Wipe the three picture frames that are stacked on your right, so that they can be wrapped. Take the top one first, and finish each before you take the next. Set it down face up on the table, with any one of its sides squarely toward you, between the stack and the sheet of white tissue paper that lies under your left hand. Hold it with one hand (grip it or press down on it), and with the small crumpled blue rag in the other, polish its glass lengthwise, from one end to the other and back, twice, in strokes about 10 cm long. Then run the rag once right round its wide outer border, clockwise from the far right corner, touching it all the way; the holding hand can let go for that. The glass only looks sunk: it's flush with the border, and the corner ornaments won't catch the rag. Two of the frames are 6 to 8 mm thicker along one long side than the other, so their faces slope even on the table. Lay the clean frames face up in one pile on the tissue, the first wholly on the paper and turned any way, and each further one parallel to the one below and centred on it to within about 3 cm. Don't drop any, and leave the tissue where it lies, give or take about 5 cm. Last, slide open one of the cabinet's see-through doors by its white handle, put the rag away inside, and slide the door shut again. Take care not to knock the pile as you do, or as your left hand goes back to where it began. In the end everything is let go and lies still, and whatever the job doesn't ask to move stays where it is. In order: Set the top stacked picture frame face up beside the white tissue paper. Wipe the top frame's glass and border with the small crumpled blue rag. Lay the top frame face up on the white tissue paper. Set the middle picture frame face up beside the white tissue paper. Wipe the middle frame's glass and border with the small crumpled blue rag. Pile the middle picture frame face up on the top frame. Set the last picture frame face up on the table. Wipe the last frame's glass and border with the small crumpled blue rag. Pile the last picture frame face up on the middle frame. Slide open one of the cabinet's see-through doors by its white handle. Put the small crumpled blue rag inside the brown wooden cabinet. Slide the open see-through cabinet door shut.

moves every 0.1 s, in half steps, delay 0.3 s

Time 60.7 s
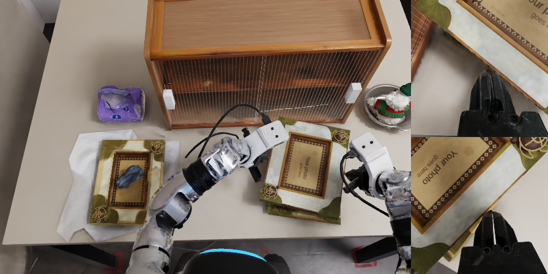C563 R564700317472584546581496558000e575660255 L520703330552582525538504407000e467670292

R384488498504468517500 L493474454496516483500
R393488499502470518500 L502474460496518483500
R394486496504470517500 L501474458496518483500
R384486496504468517500 L491476458495518482500
R394484496505470518500 L502476463498516482500
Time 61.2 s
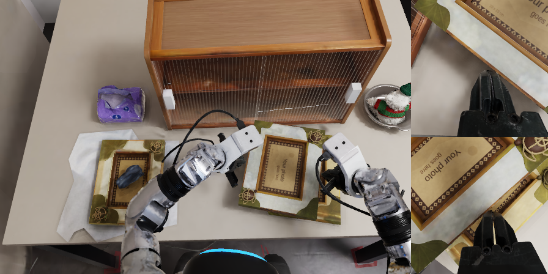C563 R551701318466584543575496566000e574663258 L507703327550582527541505409000e455672290

R393486495504470517500 L502476463498516482500
R383484494504468517500 L491476461498516482500
R392484493502468518500 L501478466498516482500
R395484491502470518500 L504476466498518482500
R384486488502468518500 L491476465498518482500e456486477
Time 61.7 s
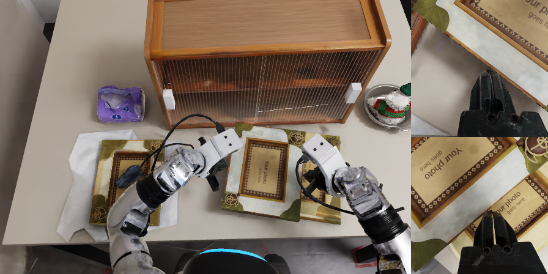C563 R539701318462583540569496573000e571665262 L494703325548583528544504410000e445672286

R391482488504468517500 L501478468499518484500e463488481
R395482486503468515500 L502478467498516482500
R386482487503468515500 L493480468499516481500
R393480487502468518500 L501480473499516481500
R395484486502470518500 L502480474499516481500
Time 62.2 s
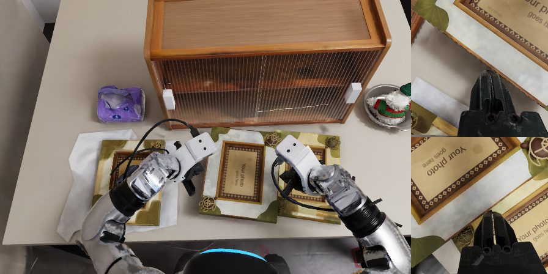C563 R528702317459584536563497578000e566668267 L483702322547583528546504411000e435669280

R386486485504468517500 L491482472499516481500
R382504485503468515500 L487504473499514484500
R402526486501474512500 L505522475499514481500
R420536488501478509500 L524534482502514482500
R426534490501478512500 L531536489503512483500
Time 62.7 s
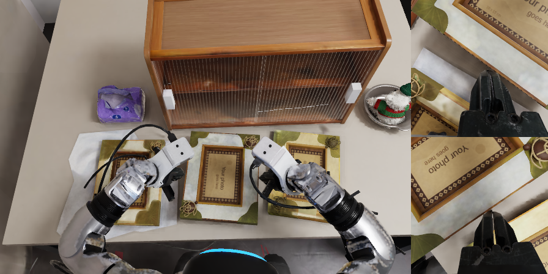C563 R515704317455583531555498584000e561670272 L469704320545584529549504413000e428668273

R440522490503480515500 L534524494503512483500
R446510488504480517500 L531516492502514484500
R462500487505480518500 L513508491502514484500
R480502484503482515500 L499508491500514486500
R493498483501484512500 L489500491498510487500
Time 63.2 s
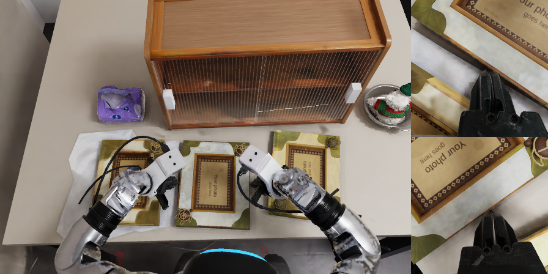C563 R512714317457585530553498585000e558673272 L467713319547583529549504413000e426671268

R503494483498488508500 L478494496499506491500
R505476489499492506500 L474476501
R504458495 L473460503
R491442497504504509500 L481436501502492496514
R483436497506510513500 L486418500503488491506
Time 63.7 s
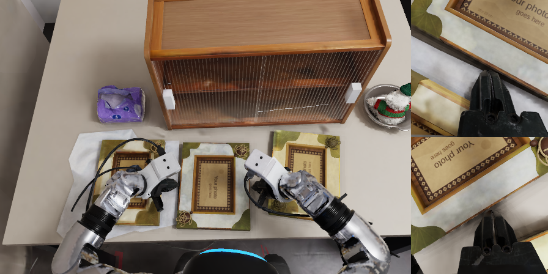C563 R514713315450582527547500588000e561673269 L465713318555580525542500409000e425669266

R466450496509518518500 L471418500506482487537
R456468496511522519500 L454428499508478483534
R462482497508516516500 L462450501507484486523
R477486501507510507500 L452462508512486485511
R484492501505504504500 L433478508512484485506
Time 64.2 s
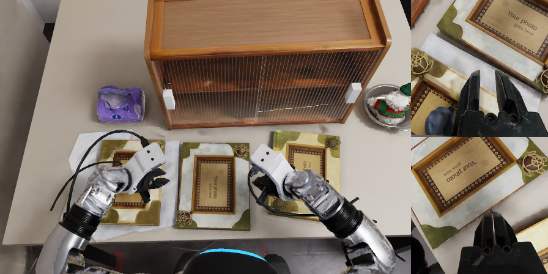C563 R510703314445576536556501583000e562673268 L459699317557576532550499413036e421663262

R481496496 L425486507509482489500
R485498496 L433480511513484491519
R487498494 L439484509512486492519
R488498496 L443490504509488492510
R487498494 L450492504508490494500
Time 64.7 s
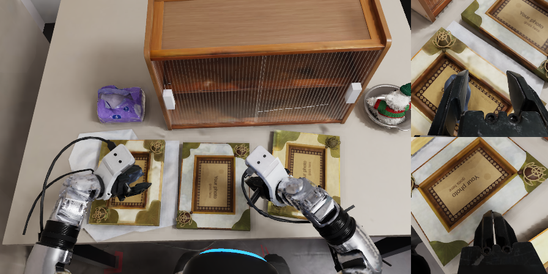C563 R508702315446573542561500579000e559678267 L448696317560568542558499419054e419662255

R488500496 L458494502505490497500
R492500496 L464496500503492498500
R495500496 L468498499503492498500
R496498498 L471498500503492498500
L473498499502494499500
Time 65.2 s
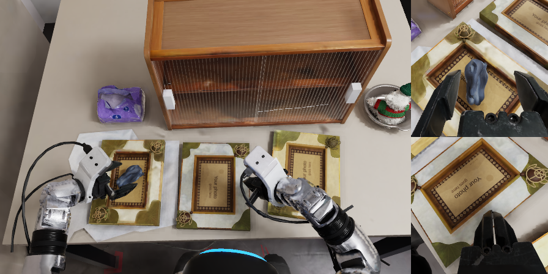C563 R507702314445572541560500580000e558678267 L439695318561562549563499422064e419663252

L473498499502494499500
L473500499502494499500
L480498499
L484498498
Re507492500 L489496498
